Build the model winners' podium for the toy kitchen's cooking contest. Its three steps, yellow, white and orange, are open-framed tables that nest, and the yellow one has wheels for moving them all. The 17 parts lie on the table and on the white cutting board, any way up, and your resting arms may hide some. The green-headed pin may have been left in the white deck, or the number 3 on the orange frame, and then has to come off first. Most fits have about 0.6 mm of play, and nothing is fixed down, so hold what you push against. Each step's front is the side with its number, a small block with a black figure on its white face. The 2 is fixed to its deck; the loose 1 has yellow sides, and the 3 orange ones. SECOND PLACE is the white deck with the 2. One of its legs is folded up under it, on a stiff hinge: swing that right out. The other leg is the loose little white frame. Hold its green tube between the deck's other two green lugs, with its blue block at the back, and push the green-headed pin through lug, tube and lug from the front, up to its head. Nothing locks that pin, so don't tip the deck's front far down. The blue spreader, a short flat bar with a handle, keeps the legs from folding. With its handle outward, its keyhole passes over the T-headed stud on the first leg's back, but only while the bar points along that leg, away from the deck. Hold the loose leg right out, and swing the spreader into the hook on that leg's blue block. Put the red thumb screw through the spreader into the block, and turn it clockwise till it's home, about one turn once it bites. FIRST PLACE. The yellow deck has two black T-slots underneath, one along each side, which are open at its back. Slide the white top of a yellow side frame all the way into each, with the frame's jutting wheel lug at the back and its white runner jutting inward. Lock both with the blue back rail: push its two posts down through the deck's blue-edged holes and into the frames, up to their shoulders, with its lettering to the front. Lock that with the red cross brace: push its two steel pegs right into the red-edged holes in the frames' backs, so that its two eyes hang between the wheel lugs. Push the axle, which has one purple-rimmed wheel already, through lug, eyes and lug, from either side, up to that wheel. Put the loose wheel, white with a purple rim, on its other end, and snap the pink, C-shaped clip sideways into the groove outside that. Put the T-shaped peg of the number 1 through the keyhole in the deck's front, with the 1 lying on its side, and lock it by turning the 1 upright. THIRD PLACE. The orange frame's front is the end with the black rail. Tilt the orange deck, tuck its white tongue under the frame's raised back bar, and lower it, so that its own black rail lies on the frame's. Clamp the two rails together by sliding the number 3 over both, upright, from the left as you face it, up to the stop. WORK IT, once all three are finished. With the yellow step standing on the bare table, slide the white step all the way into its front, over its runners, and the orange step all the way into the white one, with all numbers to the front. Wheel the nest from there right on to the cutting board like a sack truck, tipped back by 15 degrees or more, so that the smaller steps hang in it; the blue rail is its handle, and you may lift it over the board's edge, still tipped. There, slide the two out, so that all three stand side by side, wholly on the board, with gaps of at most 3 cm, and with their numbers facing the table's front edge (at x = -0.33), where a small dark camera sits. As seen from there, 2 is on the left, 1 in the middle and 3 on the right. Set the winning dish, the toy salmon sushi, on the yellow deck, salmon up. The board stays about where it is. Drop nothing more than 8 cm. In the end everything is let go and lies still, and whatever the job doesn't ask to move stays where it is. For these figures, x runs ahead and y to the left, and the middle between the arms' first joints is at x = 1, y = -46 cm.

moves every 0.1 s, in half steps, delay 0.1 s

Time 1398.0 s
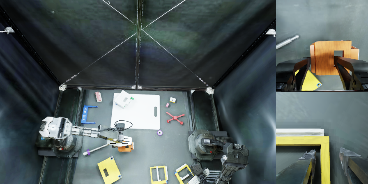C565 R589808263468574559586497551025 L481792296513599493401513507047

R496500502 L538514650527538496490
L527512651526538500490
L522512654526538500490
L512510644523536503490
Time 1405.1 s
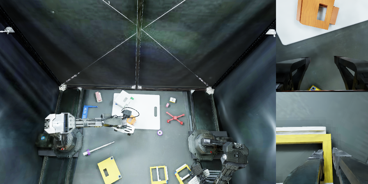C565 R589807262468575557587499550009 L483790313512599498405512528054

L457516349475462505500
L446516353475460508500
L436518360477458512474
L426516363477458515474
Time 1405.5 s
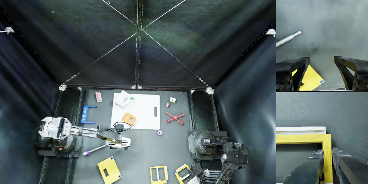C565 R589807262468575557587499550009 L476793287511599486401511501048

L415518370479456519485
L407518376480454522500
L403518391481456523500
L405518405484460523500
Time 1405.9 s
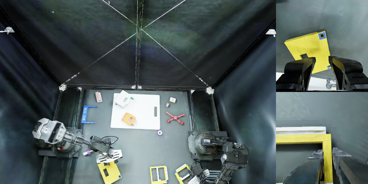C565 R589807262468575557587499550009 L464796267506597477403500475028

L425514434489470520500
L444510455493478515500
L466508478495488509500
L485506490499494504500
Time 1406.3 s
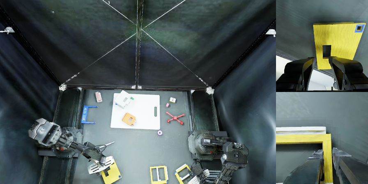C565 R589807262468575557587499550009 L451798253501596471411487456028

L494506498
L499508502
L499508502
L497506500
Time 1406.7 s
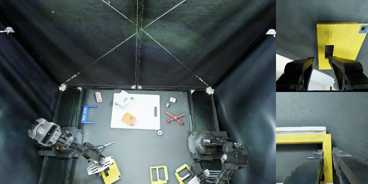C565 R589807262468575557587499550009 L450798252501595470412486454028

L497506500
L497506500
L497506500
L497506500
L497506500
L498504499
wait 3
